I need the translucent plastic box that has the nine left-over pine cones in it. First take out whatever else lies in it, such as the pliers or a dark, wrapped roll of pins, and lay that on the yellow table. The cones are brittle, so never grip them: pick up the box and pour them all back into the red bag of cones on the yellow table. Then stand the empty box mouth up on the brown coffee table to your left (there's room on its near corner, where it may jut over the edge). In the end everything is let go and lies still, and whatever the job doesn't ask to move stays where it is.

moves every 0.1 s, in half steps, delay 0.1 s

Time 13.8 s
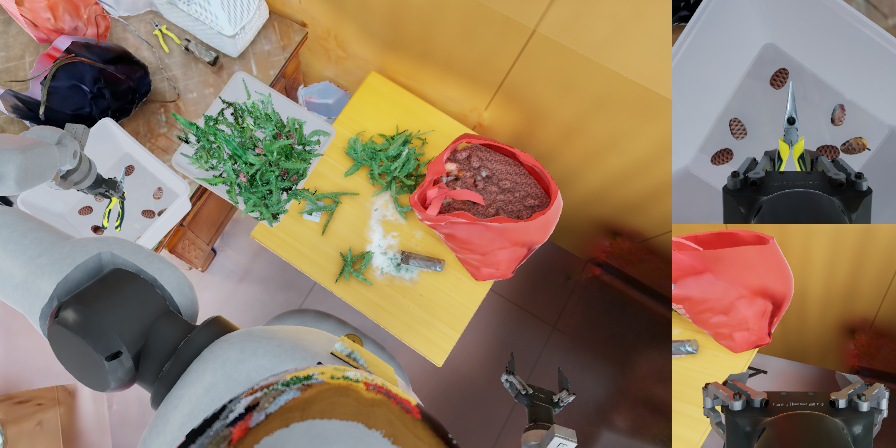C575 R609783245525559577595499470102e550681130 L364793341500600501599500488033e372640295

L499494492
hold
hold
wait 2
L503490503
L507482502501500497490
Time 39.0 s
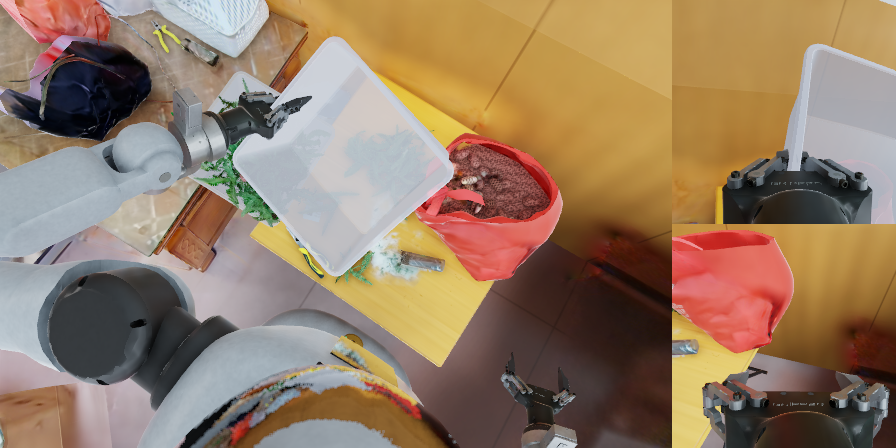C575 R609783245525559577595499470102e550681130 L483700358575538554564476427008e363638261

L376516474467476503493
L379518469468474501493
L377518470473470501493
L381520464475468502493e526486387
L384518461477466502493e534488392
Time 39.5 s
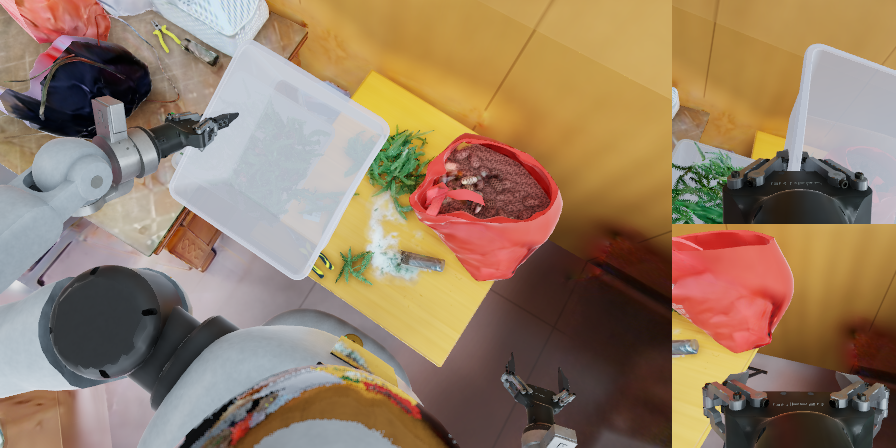C575 R609783245525559577595499470102e550681130 L449706351558556559581462456008e365632231

L383518459478462499493
L384520454481460500493
L385522450482460502493
L386522449484460502493
L387526451485458501493e547490430
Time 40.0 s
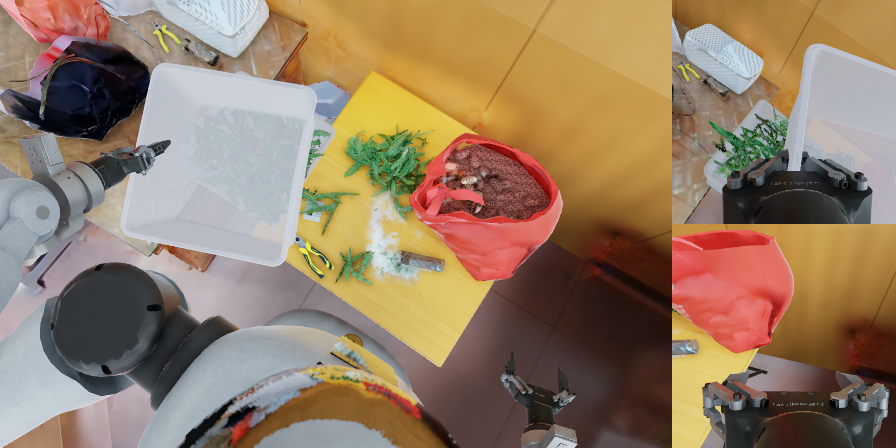C575 R609783245525559577595499470102e550681130 L417712340534567566591459495008e375626208

L385532452485456501493e543494442
L386536454485458501493
L387540451485458501493
L386546454487458500493
L388550455488458502493
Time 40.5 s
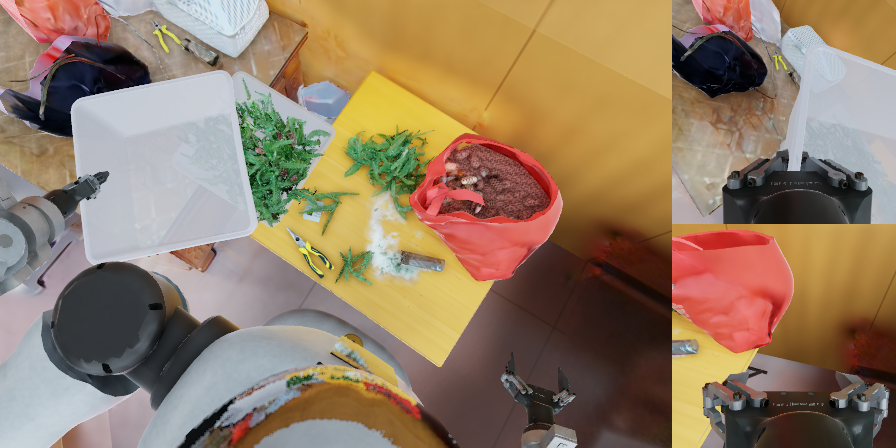C575 R609783245525559577595499470102e550681130 L386721327506576564586464535008e384625197

L389556457488458502493
L391558456489458500493e500516500
L392564458490458501493e496522506
L392568458490460501493
L399572461492460501493
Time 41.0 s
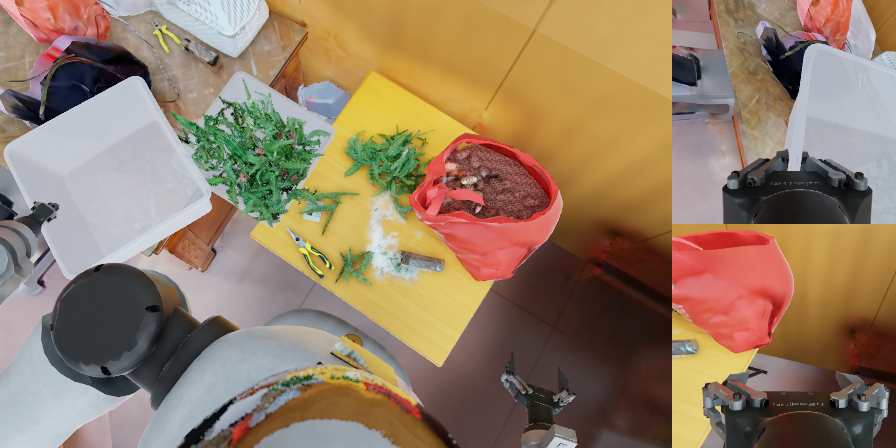C575 R609783245525559577595499470102e550681130 L357737316481582554567471568008e385631196

L397576462492460503493
L408588467494464502493
L413596469494466502493e478550540
L437608478494474500493e477552544
L457612486496482499493
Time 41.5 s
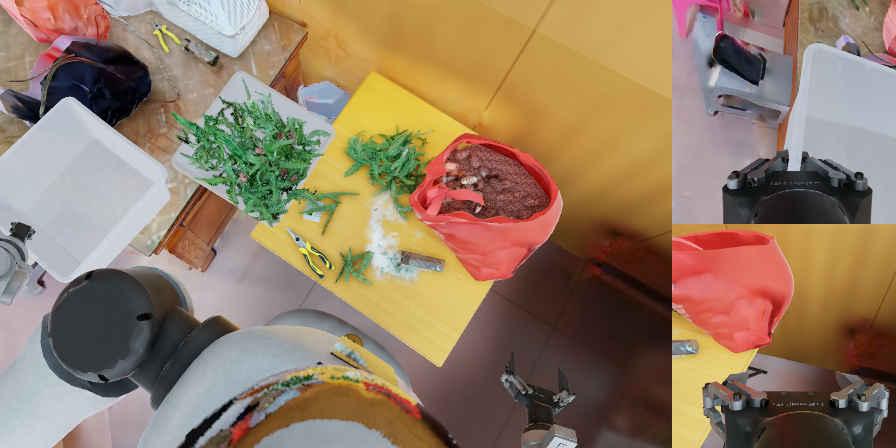C575 R609783245525559577595499470102e550681130 L334759309464584541543477587008e382645202

L481600494497490499493
L490582497
L499554503
L501534502
L499512503
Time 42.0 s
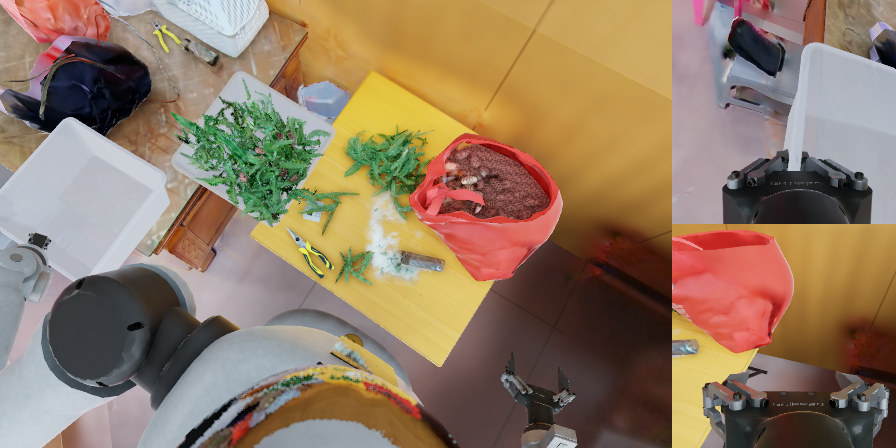C575 R609783245525559577595499470102e550681130 L332777308463585538539478589008e381656209

L501504504
hold
hold
L501500504
L501500504
hold
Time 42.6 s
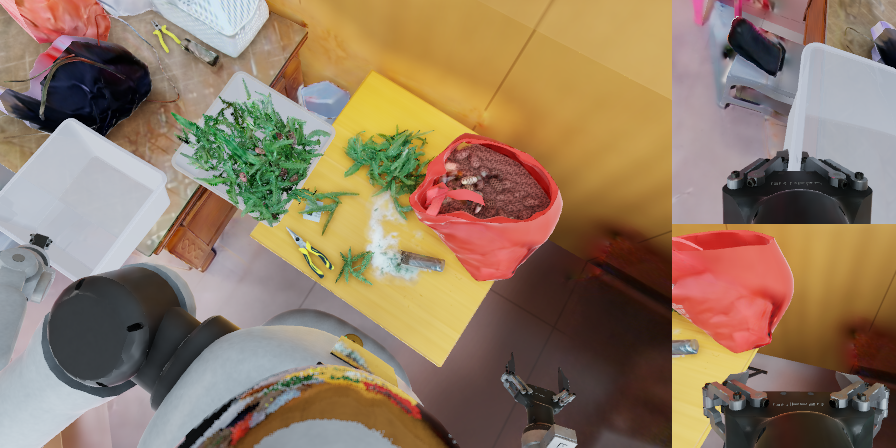C575 R609783245525559577595499470102e550681130 L332777308463585538539478589008e381658210

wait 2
L501512504
L504522505501498502493
L507544508
L507560508502498499493
L504558505
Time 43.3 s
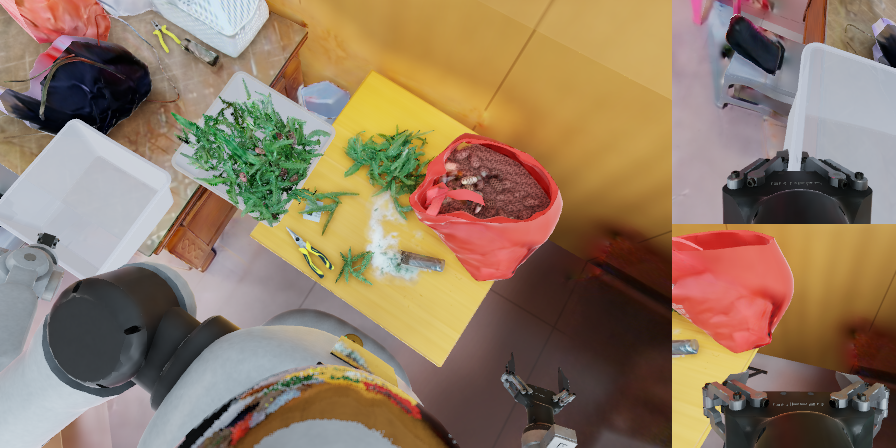C575 R609783245525559577595499470102e550681130 L333785310462584539539476589008e382662212

L498548501
L497530499
L499518498501498502493
L499510496
L501508496
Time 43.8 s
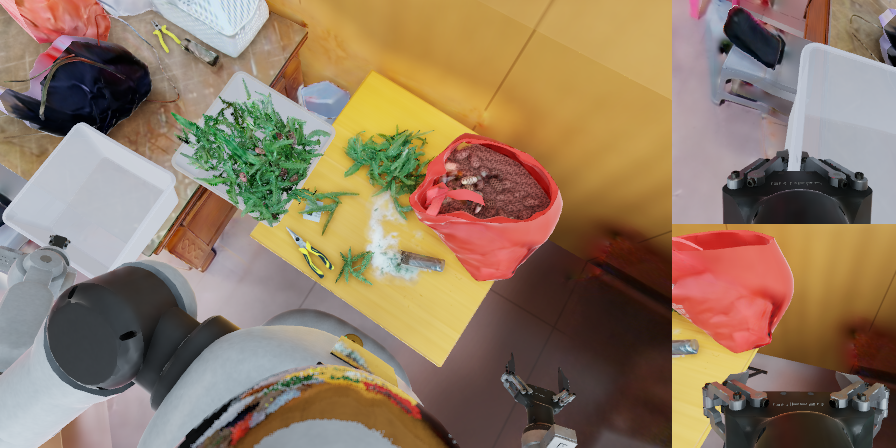C575 R609783245525559577595499470102e550681130 L333792311461583539538476589008e383667215

L500504494
L500502494
L500502494
L500502494
L501502496
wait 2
L499502498500500500540
L499502498500500500540
L500502500499500498535
L502500499499500498516
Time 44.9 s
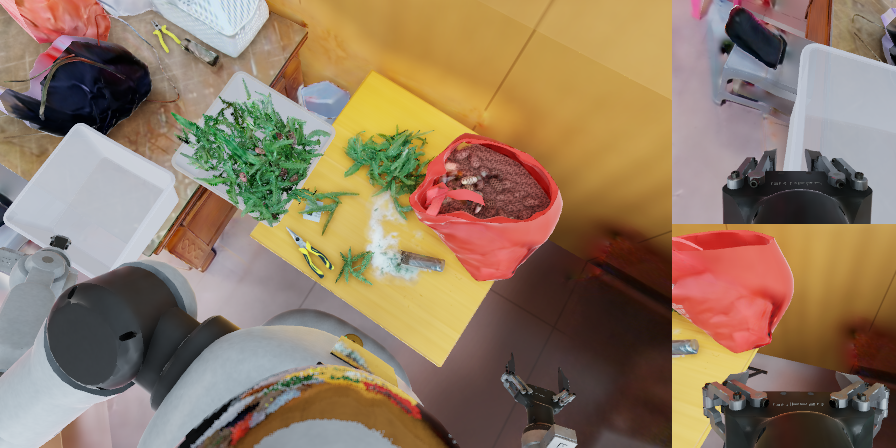C575 R609783245525559577595499470102e550681130 L333793310461584539538476589045e384668215

L501500502500500500505
hold
hold
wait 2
L505492496
L508482493
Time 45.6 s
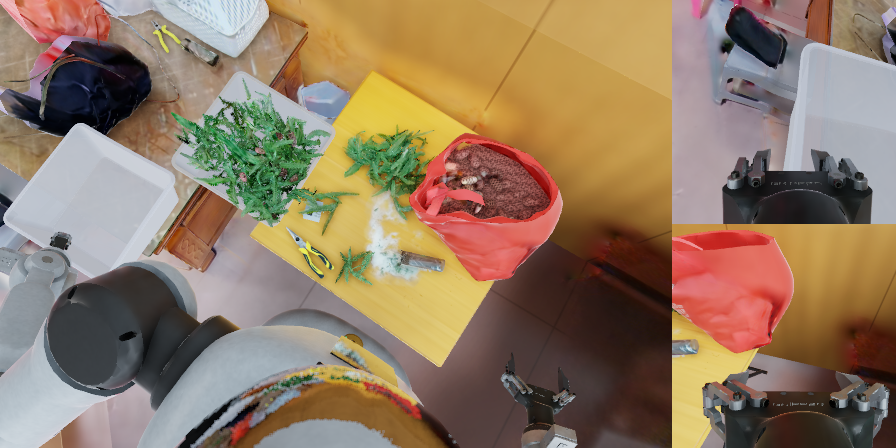C575 R609783245525559577595499470102e550681130 L334792310461584539538476589050e384666214

L517460481
L525444474
L535424466
L543410466
L541416471e497416456
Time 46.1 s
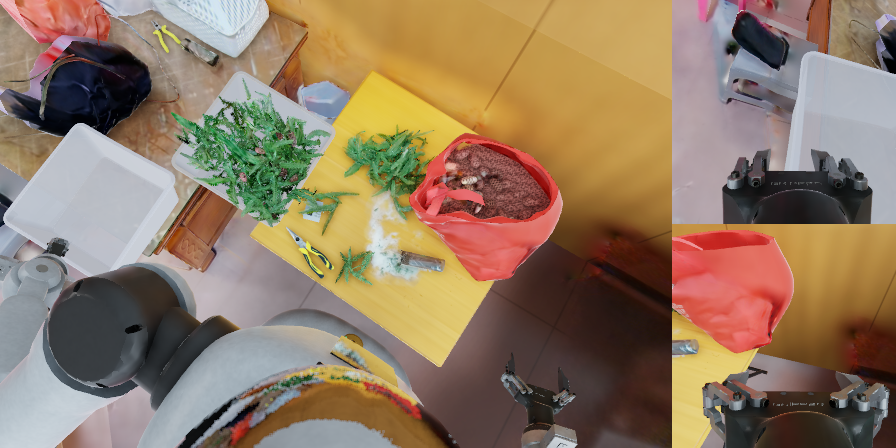C575 R609783245525559577595499470102e550681130 L340777302461584538538477590050e385657205

L537428478e490420472
L526454484
L518472490
L507486495e492474501
L501494497e489482506
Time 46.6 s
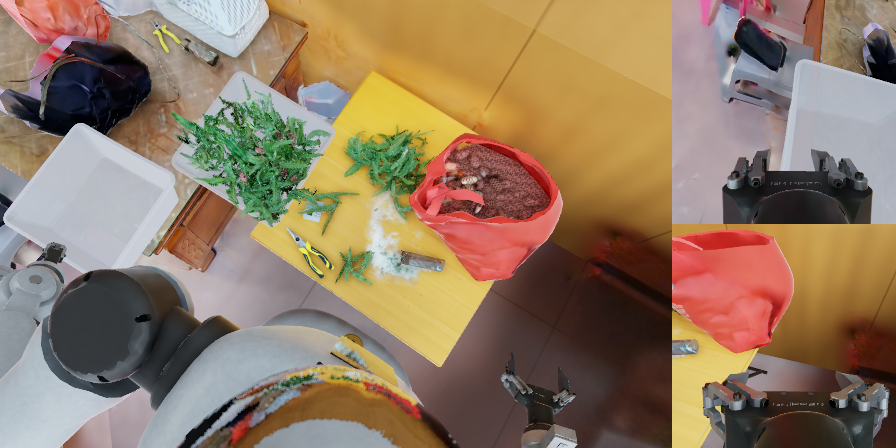C575 R609783245525559577595499470102e550681130 L345767298461584539538476590050e384644199

hold
hold
hold
hold
hold
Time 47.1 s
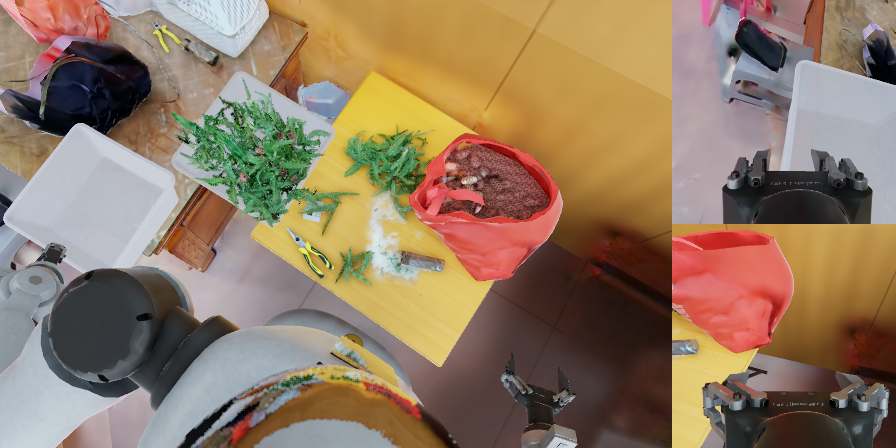C575 R609783245525559577595499470102e550681130 L345767298461584539538476589050e383643200

hold
hold
hold
hold
hold
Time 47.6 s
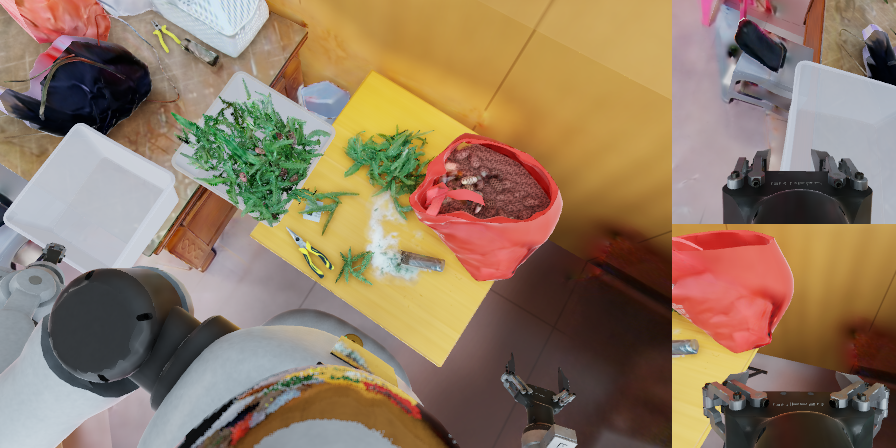C575 R609783245525559577595499470102e550681130 L345766298461584539538476589050e383643200

hold
hold
hold
hold
hold
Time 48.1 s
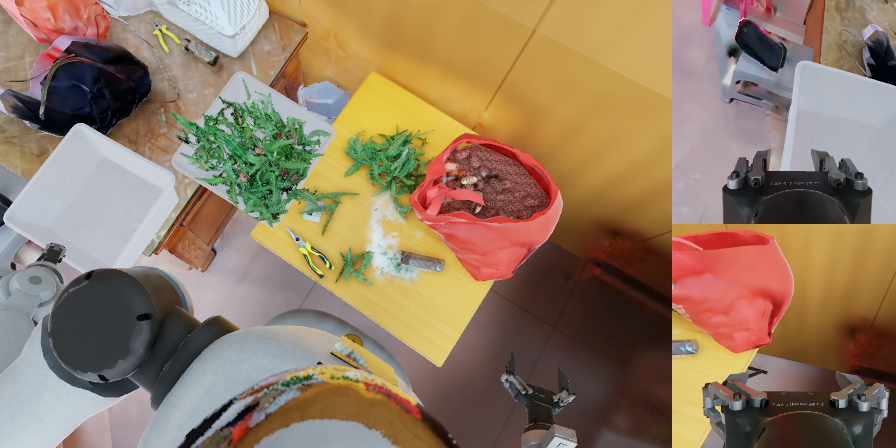C575 R609783245525559577595499470102e550681130 L345766298461584539538476589050e383643200

done
